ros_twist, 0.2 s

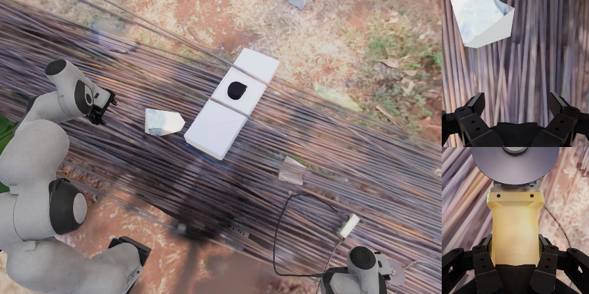R 368 -590 171, -12 -48 -87, -83 -42 35, 54. L 520 614 284, 0 -10 -100, -100 -4 1, 85. Camera 334 6 1292, 24 11 -96, 42 -91 0

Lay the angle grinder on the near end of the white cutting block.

right_twist: {linear: {x: 0.004, y: 0.003, z: 0.007}, angular: {x: 0.03, y: -0.02, z: 0.03}}
right_gripper: {position: 0.014}
left_twist: {linear: {x: 0.000, y: 0.000, z: 0.000}, angular: {x: 0.00, y: 0.00, z: 0.00}}
left_gripper: {position: 0.085}
